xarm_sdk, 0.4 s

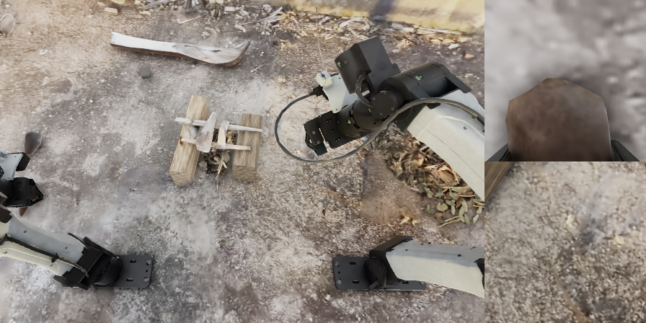R 258 -183 196, 34 17 -93, 44 -90 0, 97. L 176 551 18, 24 2 -97, 9 -100 0, 47. Camera -80 -6 711, 46 1 -89, 1 -100 -1
right.set_servo_cartesian([258.1, -183.3, 196.2, -179.9, -22.3, 26.1])
right.set_gripper_position(841)
left.set_servo_cartesian([175.8, 551.4, 17.6, 179.9, -13.7, 5.3])
left.set_gripper_position(407)

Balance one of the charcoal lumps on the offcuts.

right.set_servo_cartesian([259.0, -182.9, 198.0, -180.0, -22.5, 26.0])
right.set_gripper_position(848)
left.set_servo_cartesian([175.3, 550.9, 28.7, 180.0, -13.7, 5.2])
left.set_gripper_position(359)
